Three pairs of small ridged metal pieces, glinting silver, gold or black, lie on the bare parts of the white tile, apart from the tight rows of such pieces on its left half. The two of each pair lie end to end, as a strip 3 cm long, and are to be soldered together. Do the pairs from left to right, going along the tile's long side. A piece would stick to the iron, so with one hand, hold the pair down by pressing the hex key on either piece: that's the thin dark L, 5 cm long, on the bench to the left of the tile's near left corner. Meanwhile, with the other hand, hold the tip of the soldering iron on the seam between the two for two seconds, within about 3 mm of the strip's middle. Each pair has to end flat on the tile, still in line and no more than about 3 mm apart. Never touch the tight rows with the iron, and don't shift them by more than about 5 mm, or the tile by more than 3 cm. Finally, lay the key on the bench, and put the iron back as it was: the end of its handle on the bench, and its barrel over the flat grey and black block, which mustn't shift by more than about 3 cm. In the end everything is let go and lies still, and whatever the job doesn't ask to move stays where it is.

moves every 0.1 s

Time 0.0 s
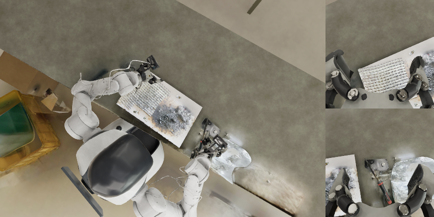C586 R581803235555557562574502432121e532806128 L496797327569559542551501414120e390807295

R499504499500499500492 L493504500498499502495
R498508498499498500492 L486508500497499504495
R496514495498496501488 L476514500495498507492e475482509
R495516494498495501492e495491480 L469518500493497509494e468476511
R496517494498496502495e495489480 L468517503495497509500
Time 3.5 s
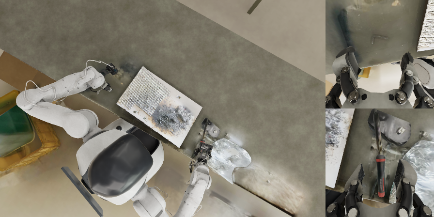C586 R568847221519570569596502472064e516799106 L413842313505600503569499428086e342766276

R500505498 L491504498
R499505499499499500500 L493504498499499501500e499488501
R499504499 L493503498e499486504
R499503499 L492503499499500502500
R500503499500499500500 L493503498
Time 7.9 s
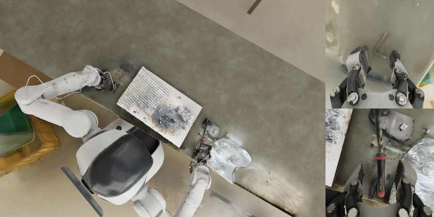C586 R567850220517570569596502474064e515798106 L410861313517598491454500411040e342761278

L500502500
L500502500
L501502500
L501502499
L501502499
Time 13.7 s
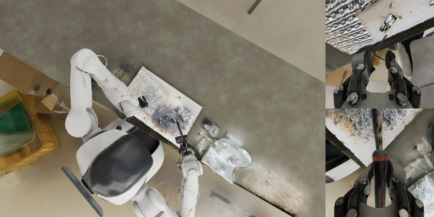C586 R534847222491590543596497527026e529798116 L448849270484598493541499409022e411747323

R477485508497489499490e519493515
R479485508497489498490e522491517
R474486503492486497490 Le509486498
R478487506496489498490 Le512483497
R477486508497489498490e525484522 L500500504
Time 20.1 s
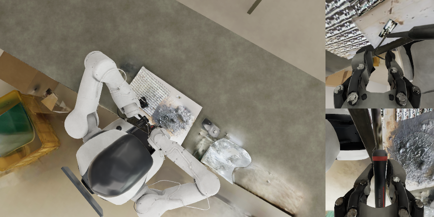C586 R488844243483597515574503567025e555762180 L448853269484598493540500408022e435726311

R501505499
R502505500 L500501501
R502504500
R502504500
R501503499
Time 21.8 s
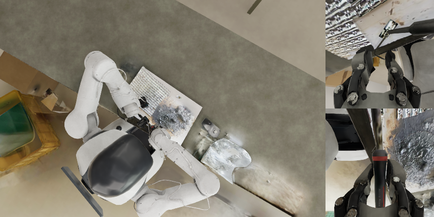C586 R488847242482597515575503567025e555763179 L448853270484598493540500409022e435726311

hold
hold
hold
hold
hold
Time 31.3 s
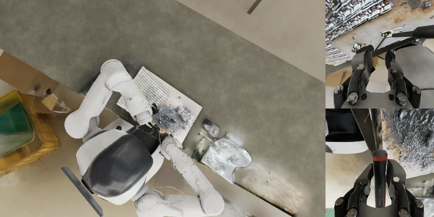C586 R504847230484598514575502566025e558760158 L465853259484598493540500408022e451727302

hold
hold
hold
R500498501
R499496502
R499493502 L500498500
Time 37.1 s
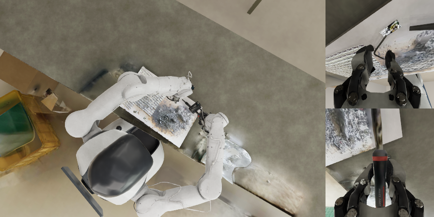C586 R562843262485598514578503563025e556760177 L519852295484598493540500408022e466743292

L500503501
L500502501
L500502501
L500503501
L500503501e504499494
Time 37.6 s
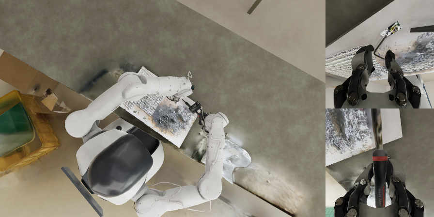C586 R562843262485598514578503563025e556760177 L519853295484598492540499409022e466744292

L500503500e504498494
L501501502
L501501502
L500502501
L499503500
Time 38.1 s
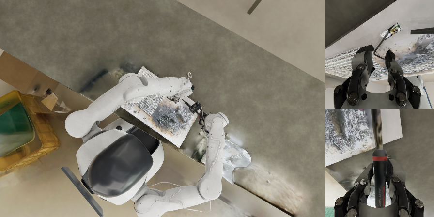C586 R562843262485598514578503563025e556760177 L519853296484598493540500408022e467743291

L500503500
L500500500
L500500500
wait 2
R497501502 L500501500
R494501504 L500502500
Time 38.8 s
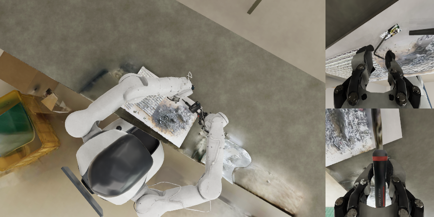C586 R562843262485598514578503563025e556760177 L519853296484599493540500408022e467744291

R492502505
R491503505
R492503504
R492503503
R494502502
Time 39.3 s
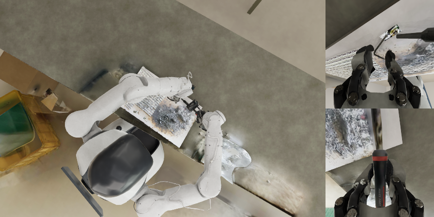C586 R559844264485598514578503563025e555760179 L519853296484599493540500408022e467744291

R494502502
R494502502
R494502502 Le503497495
R496502501 Le503497495
R498501500
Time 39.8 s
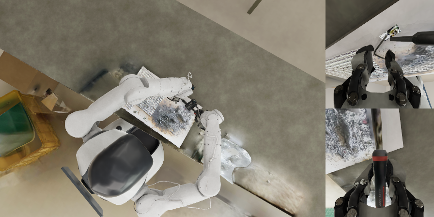C586 R557844266485598514578503563025e555760180 L519854295484598493540499408022e468743289

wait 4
R500503500
R500506500 L500501500
R501505500
R501504499
R501503499
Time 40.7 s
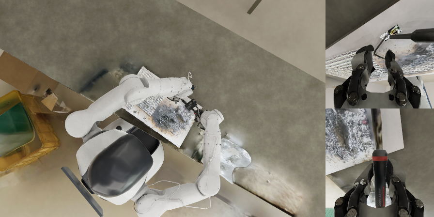C586 R557846266485598514578503563025e555761180 L519854296484599493540500408022e468743289

R501503498
R501503498
R502503498
R502503498
R502502498
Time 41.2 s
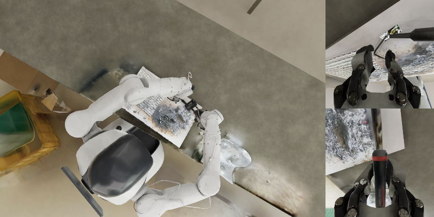C586 R557847266485598514578503563025e555761180 L519854296484599493540500408022e468743289

R502501498
R502501498
R501501499
R501501499
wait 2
R500499500
R499497501
R499494501 L500498500
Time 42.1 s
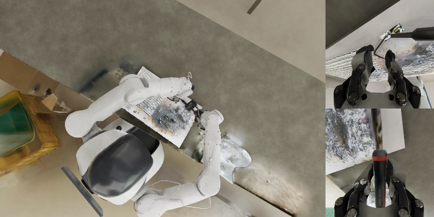C586 R557847265485598514578503563025e555761180 L519854296484598493540500408022e468743289

R500491501 L500496500
R503492499 L500494500
R507495497 L500493501
R510498494 L499494502
R510498494 L497497502
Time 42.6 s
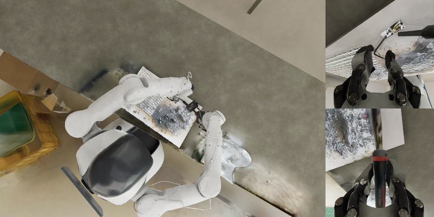C586 R559845263484598513578504563025e555760178 L518852296484598493540500408022e468742289

R509498495 L496498502
R507498496 L497498502
R506499497 L498497503
R506499498 L498499503
R505498498 L497500503
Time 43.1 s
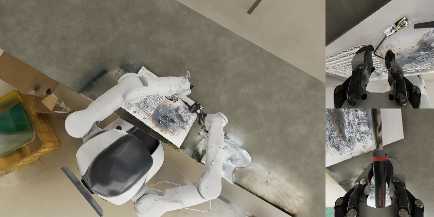C586 R562845261484598514578504563025e556760177 L516853296484598493540500408022e467741290

R505498497 L496501503
R504499498 L497500502
R502499500 L500499502
R501498501 L501498501e502496495
L501498501e502496495
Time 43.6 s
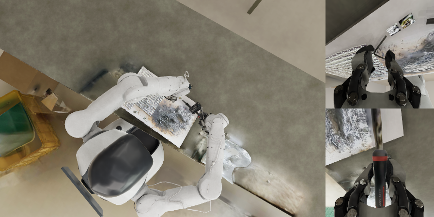C586 R563845261485598514578504563025e556760176 L515854297484598492541499409022e467741290

L502497502
L502498501
L502498500
L502498500
L502498500
L502498500
L502497501
L502497501
L501498500
L501498500
L501498501
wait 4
L501500500
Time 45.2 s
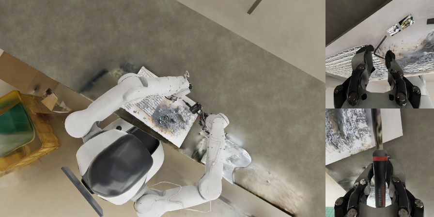C586 R563845261485598514578503563025e556760176 L515853297484598493540500408022e467740290

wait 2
L500501500
L500502500
L500502500
L500502500
L500502500
L500503500
L500503500
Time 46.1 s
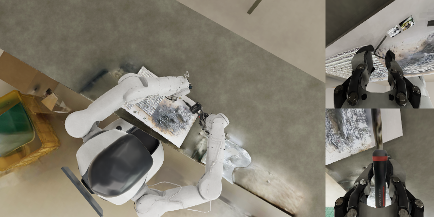C586 R563845261485598514578503563025e556760176 L516854297484598493540500409022e467741290

L500502500
L499502499
L499503499
L500500500
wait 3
L500501499
hold
L500501497
L501501496
L502501496
L502501496
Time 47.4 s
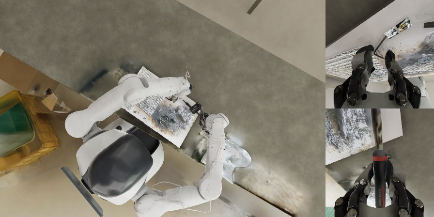C586 R563845261485598514578503563025e556760176 L516854296484599493540500408022e468741289

L502501498
L501501498
L500500498
L499499499
L500497499
L501495499
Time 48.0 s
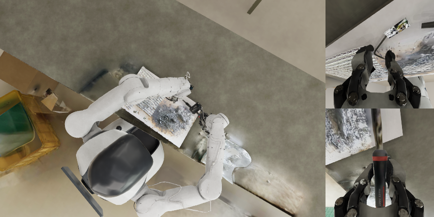C586 R563845261485598514578503563025e556760176 L517854296484598493540500408022e468741289

L504495498
L505496498
L507496498
L505498498
L503499498
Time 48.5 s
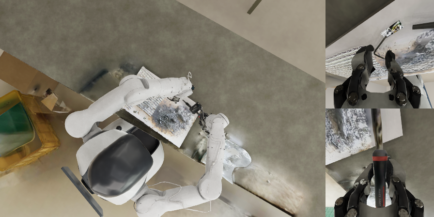C586 R563845261485598514578503563025e556760176 L519852295484599493540500408022e469741288

L502500498
L502500499
hold
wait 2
L498501500
L495501501
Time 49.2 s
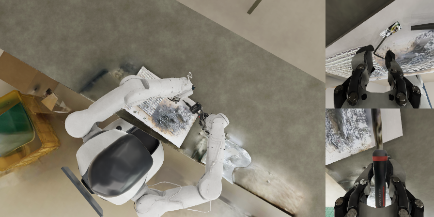C586 R563845261485598514578503563025e556760176 L519852295484598493540500408022e469742288

L492503502
L491503504
L493504503
L496504502
L498503501
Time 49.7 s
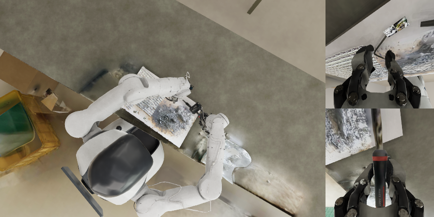C586 R563845261485598514578503563025e556760176 L517854296484599493540500409022e468741289

L499503501
L500502500
L502501500
L502500500
L503500499
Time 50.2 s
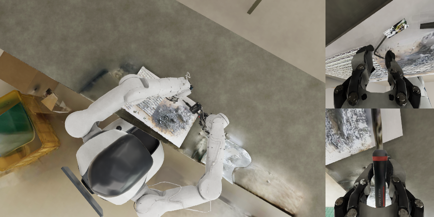C586 R563845261485598514578503563025e556760176 L517854296484598493540500409022e468742289

L502500499
hold
L500499500
L499498501
L501496500
L503494499
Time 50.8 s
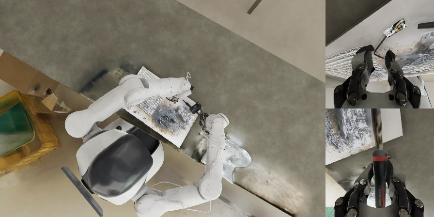C586 R563845261485598514578503563025e556760176 L517854295484598493540500408022e468742288

L505494499
L507495498
L507497498
L504499499
L501500499
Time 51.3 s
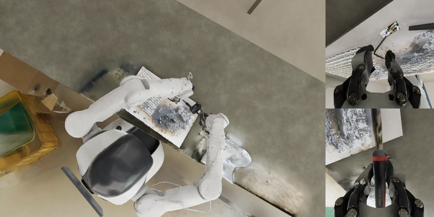C586 R563844261485598514578503563025e556760176 L520852295484599493540500408022e469742287

hold
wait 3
R497501502 L500502500
R494502504 L500503500499499500490
R491502506 L500504500
R490503506 L500503501
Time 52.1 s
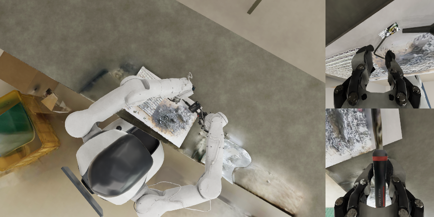C586 R562845263485598514578503563025e555760177 L520853294484598492541499409022e469743288

R491503505
R493502504
R495502503
R495502503 L500501501
R494502503 L500502501
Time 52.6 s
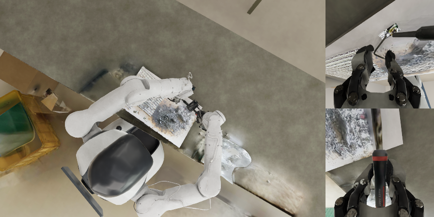C586 R559845264485598514578503563025e555760179 L520853294484598492541499409022e469743288

R494502503
R496502502 L500501500
R497501501 L500502500
hold
hold
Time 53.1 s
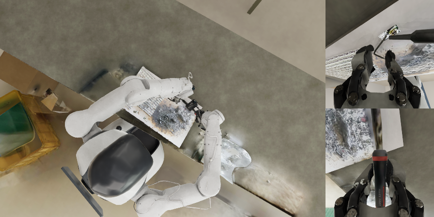C586 R558845265485598514578503563025e555761180 L520854294485598492541499409022e469744288

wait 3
R500502499
R501503499
R502503499
R503503499
R502503499
R502503498
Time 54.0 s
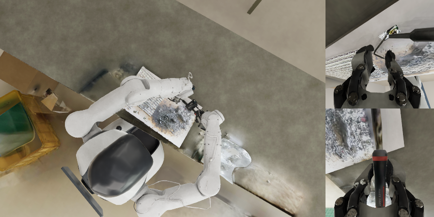C586 R558847265485598514578503563025e555761180 L520854294485598492541499409022e469744288

R502502498
R502502498
R502502499
R502502499
R502502498
R502501498
R502501499
R502501499
R502501498
R502501498
R502501499
R502501499
R502501498
R501501498
R501501499
R502502499
R502501499
R502501499
R502501499
R502501499
R502501499
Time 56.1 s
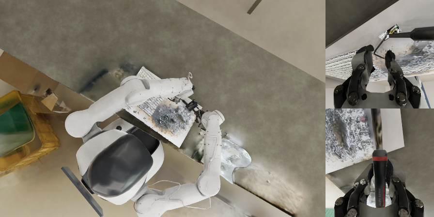C586 R558847265484598514578503563025e555761180 L520854294485598492541499409022e469744288

hold
hold
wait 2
R499498500
R499496500
R499493500 L499498500
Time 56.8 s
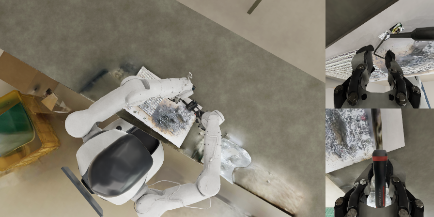C586 R558847265485598513578503563025e555761179 L520854294485598492541499409022e469744288

R500490501 L499496500
R499492499500503500490 L499494500
R497494497501505500490 L501493501
R494495491501509500490 L500494503
R492494486500513500490 L497497503
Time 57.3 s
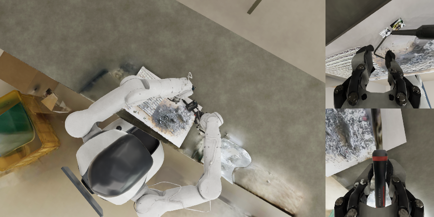C586 R557845263486598515583503556025e556760177 L519853294484598492541499409022e469743288

R490494484500515500490 L494500504
R489495484500515500490 L493501504
R487497485500515500490 L495502504
R487497486500516500490 L498502503
R484498488500516500490 L500501502
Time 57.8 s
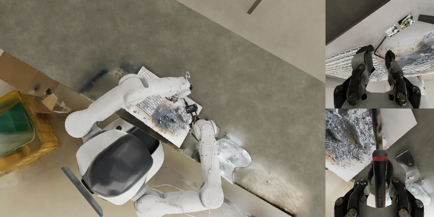C586 R551844255493598518596502527025e558759167 L516854296484598492541499409022e468742289

R482499490501515500490 L501501501
R478500493501515501490 L503500500
R477500495500514501490 L503500499
R483500497500508501490 L502500499
R486501498500506500490 L503500499
